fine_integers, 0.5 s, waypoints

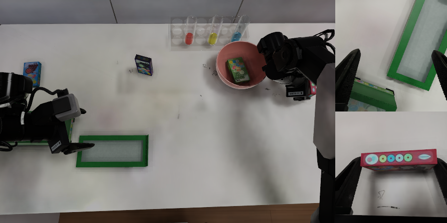R 453 -403 36, 10 -78 -62, -96 8 -25, 86. L 316 219 88, 16 -57 -80, -94 -34 6, 91. Camera 183 14 622, 30 -1 -95, -2 -100 0
45339,-40288,3554,15608,-19136,10198,8593,31614,21947,8768,21882,-15007,6713,9059

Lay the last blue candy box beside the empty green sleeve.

45331,-40286,3549,15606,-19141,10097,8100,41503,33141,10685,28036,-6101,8414,7138
